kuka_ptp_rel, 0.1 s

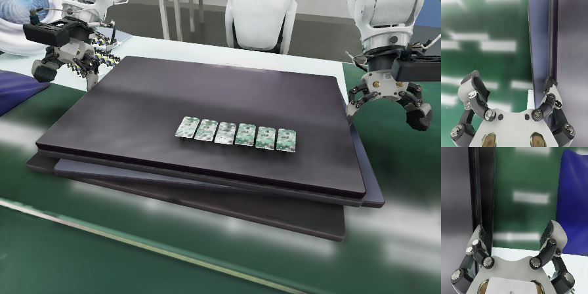R joints -68 -68 79 -83 -76 5 52, 549 -325 47, 67 -7 -74, 5 -99 14, 119. L joints 80 -88 -97 -91 94 -3 -51, 495 348 43, 66 16 -74, 10 -99 -13, 118. Camera 955 150 364, -70 -19 -68, -27 96 1

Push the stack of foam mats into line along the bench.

R: PTP_REL {A1 0.92, A2 -0.27, A3 -0.38, A4 1.07, A5 -0.01, A6 -0.58, A7 -0.26}
R: GRIP(120.2)
L: PTP_REL {A1 0.42, A2 -0.13, A3 -0.24, A4 -0.48, A5 0.07, A6 0.44, A7 -0.07}
L: GRIP(120.2)
